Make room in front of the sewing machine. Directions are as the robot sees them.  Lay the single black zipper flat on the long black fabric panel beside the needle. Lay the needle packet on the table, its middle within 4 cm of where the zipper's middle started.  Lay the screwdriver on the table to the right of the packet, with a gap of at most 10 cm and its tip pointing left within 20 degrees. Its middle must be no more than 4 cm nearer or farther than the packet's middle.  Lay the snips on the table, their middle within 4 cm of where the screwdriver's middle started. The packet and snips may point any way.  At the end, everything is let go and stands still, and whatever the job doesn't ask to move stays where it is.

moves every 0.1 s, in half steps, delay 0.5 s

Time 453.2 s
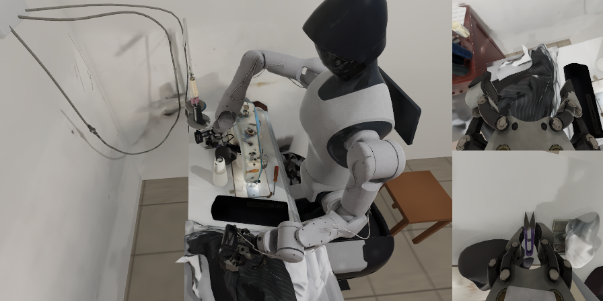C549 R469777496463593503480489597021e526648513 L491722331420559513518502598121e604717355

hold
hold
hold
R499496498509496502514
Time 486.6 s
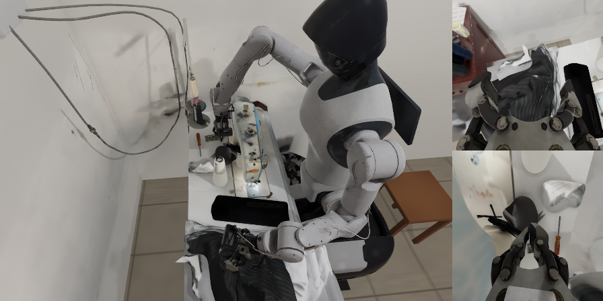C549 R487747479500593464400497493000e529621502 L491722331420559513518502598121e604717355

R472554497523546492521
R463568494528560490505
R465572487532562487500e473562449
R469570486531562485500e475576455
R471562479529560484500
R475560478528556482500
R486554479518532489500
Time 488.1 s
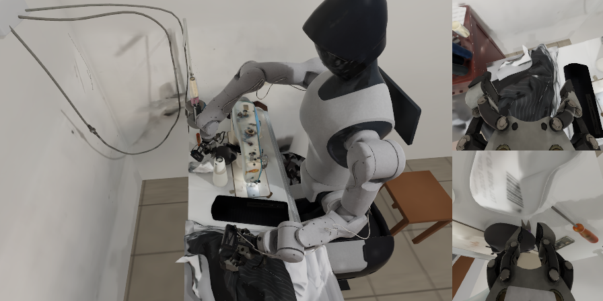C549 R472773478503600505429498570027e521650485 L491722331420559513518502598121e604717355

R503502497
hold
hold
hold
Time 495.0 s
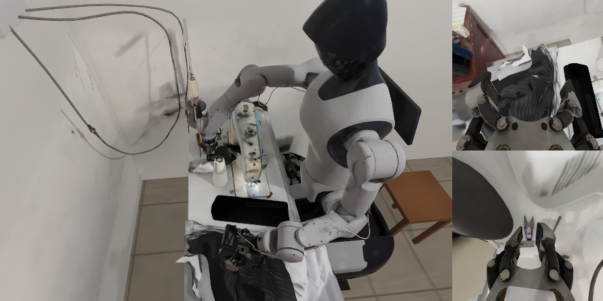C549 R469775490496597523401499489027e522652479 L491722331420559513518502598121e604717355

R501504504
hold
R503502503
R503502503
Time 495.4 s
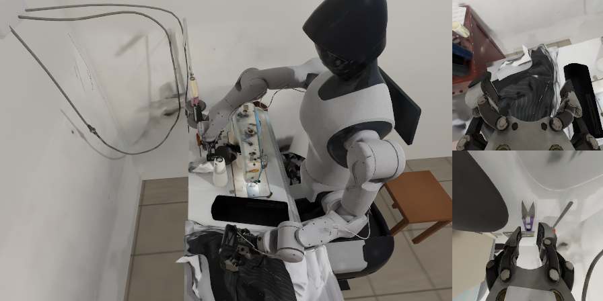C549 R468774497494592539401498488033e522654477 L491722331420559513518502598121e604717355

R501502504
hold
hold
hold
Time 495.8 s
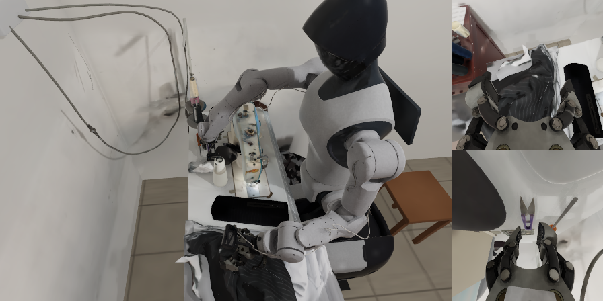C549 R468774498493591540401498488033e522655477 L491722331420559513518502598121e604717355

hold
R502504499
R502506499
R502508499499500502500
R500506500
R504508499
R499508498
R499508498
R500508500
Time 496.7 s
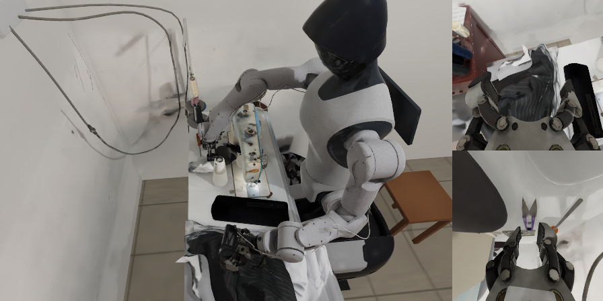C549 R468775498492591540401497488033e522655478 L491722331420559513518502598121e604717355

R502506499
R502506499
R500506500
R500508500
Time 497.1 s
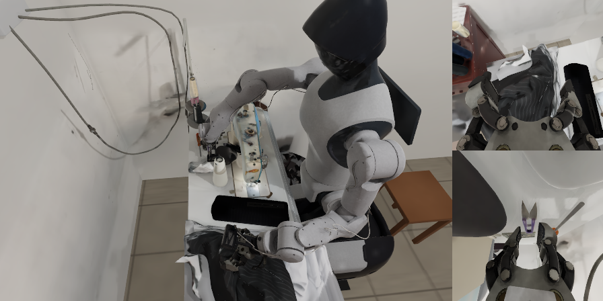C549 R468776498492591540401497488033e522656478 L491722331420559513518502598121e604717355

R500500500
R500500500
hold
hold
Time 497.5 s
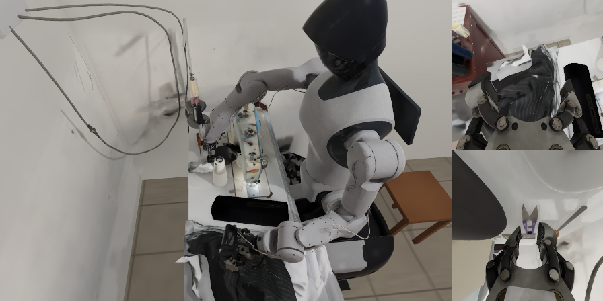C549 R469777498492591540401497488033e522657478 L491722331420559513518502598121e604717355

R500502500500500500466
R500502500500500500466
R500502500500500500479
R500502500500500500481
R500502500500500500481
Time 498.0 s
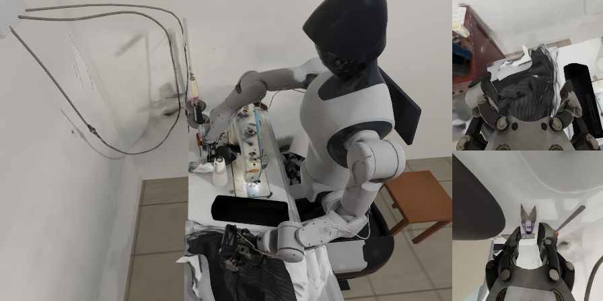C549 R468777498492591540401497488034e522658478 L491722331420559513518502598121e604717355

R502502499500500500481
hold
hold
R502498499
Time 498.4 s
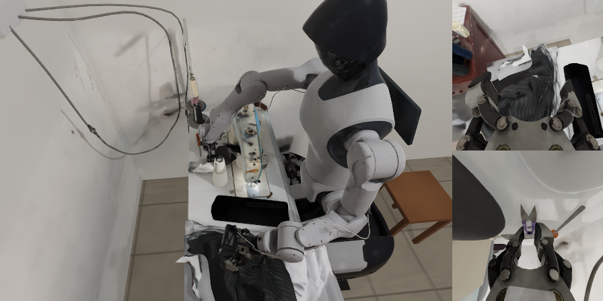C549 R468777498492591540401497488020e522658478 L491722331420559513518502598121e604717355

R503494497
R503488495
R500482492498498501490
R497478488496496501490
R498478486494496502490
R497486488
R496490495
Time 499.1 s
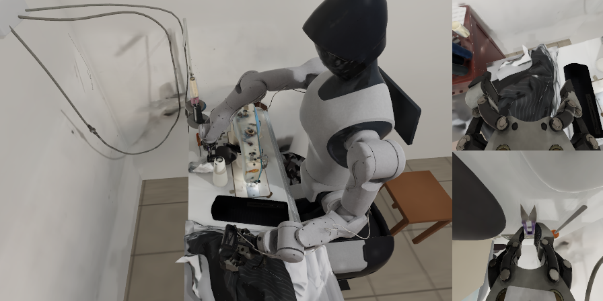C549 R469777498493591540401497488020e522656478 L491722331420559513518502598121e604717355

R497494497
R495496497
R495496497
R495496497
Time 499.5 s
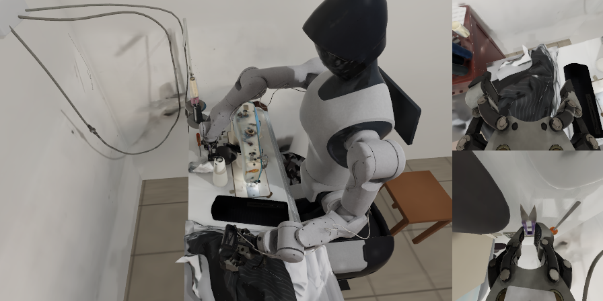C549 R469774496492593537401496487020e522653478 L491722331420559513518502598121e604717355

R497496497
R498498499
hold
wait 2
R505484482490488503490
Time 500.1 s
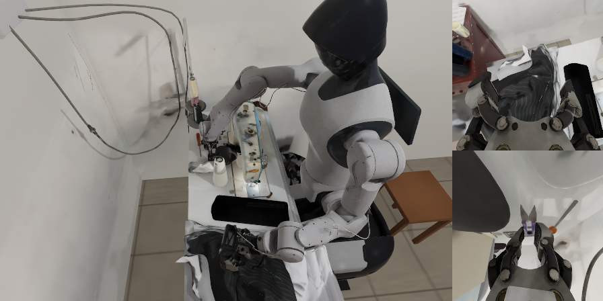C549 R469774496491593537401496487020e522652478 L491722331420559513518502598121e604717355

R509468464479476506490
R518436447463462502490
R526416437450454499490
R529396455445454490490
R531388470445454480490e526414601
R533380507451456481490e531434610
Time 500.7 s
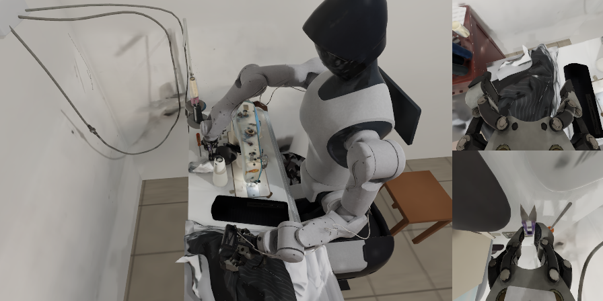C549 R469772492486595529403492478020e523644479 L491722331420559513518502598121e604717355

R539380528455456479490
R554386543470456483490
R557390548483458492490
R574396527493462496490
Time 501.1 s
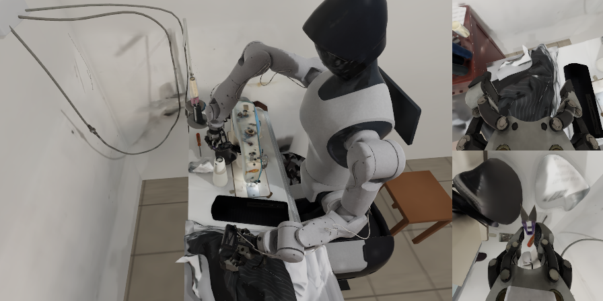C549 R476753480492599487416486447020e526626489 L491722331420559513518502598121e604717355

R584400510502468499490e574412519
R598408495508474500490e584408503
R603412488512478499490
R614432491518484491490
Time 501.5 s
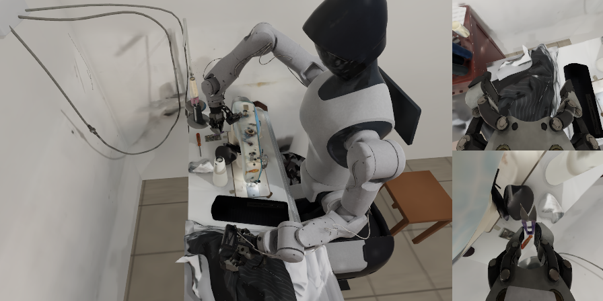C549 R488731486513593465436481425020e534613503 L491722331420559513518502598121e604717355

R620444491519490486490
R630470489518492484490e572454482
R631486484517492485490e562466491
R630514474510490485490
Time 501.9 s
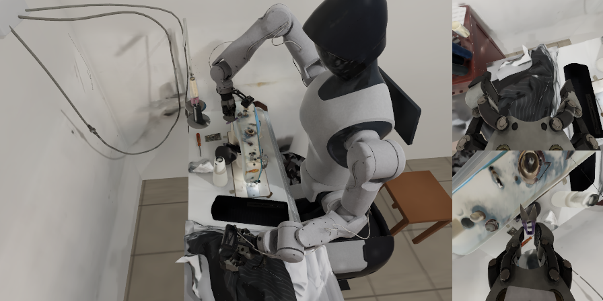C549 R507713487521594474453486413020e548597503 L491722331420559513518502598121e604717355

R624534469509488487490
R611564467510488491490
R597584467511488495490
R574606467511488501490e411548477
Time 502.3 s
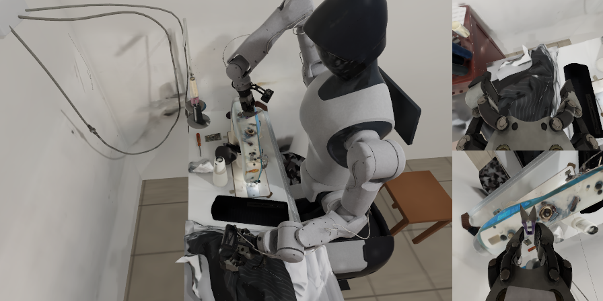C549 R532706485532594488457503410020e561587498 L491722331420559513518502598121e604717355

R551618467512488507490e389572469
R531622462511486516490
R517624464513480523490
R501618466511472539490
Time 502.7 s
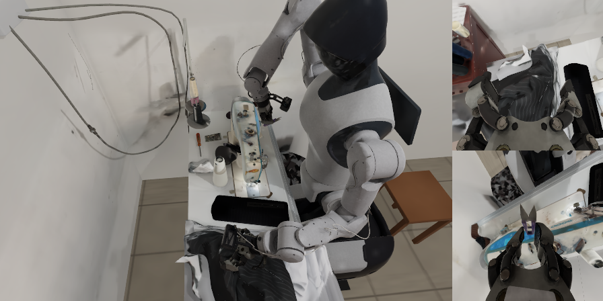C549 R552718478536593496464510407020e559588493 L491722331420559513518502598121e604717355

R485614463508464550490e428630406
R487596468501466549490e439636432
R491582467494470545490
R486566479492474540490
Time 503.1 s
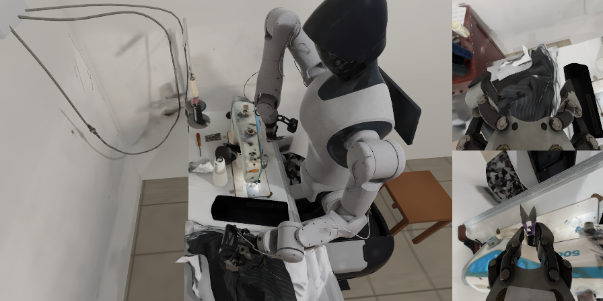C549 R555742472521598508471514405020e541603482 L491722331420559513518502598121e604717355

R483560484493476533490e478618481
R478550489494484522490e474594520
R482544495495494512490
R474532497498498507490
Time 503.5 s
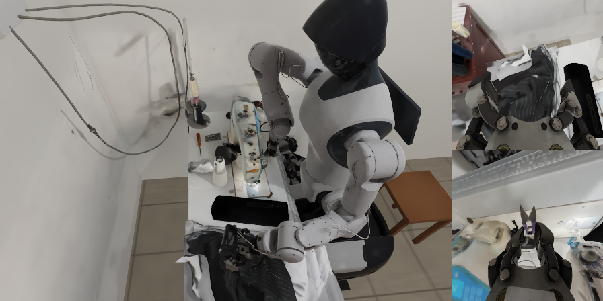C549 R547761464479597508489505401020e530625467 L491722331420559513518502598121e604717355

R474526495499498504490e487528529
R476520494e486520537
R481518499
R487514497
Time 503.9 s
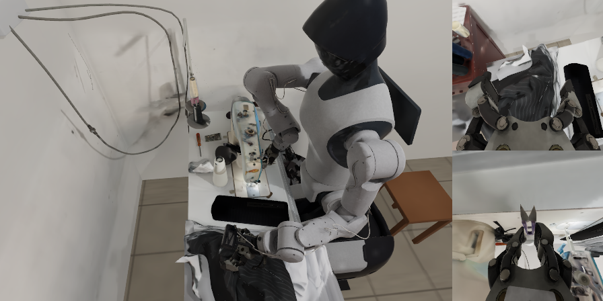C549 R542770460461592499501499400020e526643463 L491722331420559513518502598121e604717355

R489510499
R494506502
R497504503e496504514
R501502504e496504514
